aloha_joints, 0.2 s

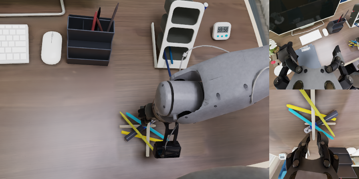R joints 15 -82 -47 -105 -80 -44 14, 282 -44 57, 2 1 -100, 6 100 1, 24. L joints 101 -53 -145 -121 12 -32 -80, 357 450 368, 77 -29 -57, -37 -93 -3, 121. Camera 155 185 802, 27 -24 -93, -12 -97 22
[1.759, -0.921, -2.531, -2.110, 0.208, -0.555, -1.399, 1.00, 0.263, -1.431, -0.823, -1.828, -1.405, -0.768, 0.240, 0.20]

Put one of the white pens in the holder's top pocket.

[1.759, -0.921, -2.531, -2.110, 0.208, -0.555, -1.399, 1.00, 0.270, -1.444, -0.835, -1.828, -1.399, -0.763, 0.247, 0.00]
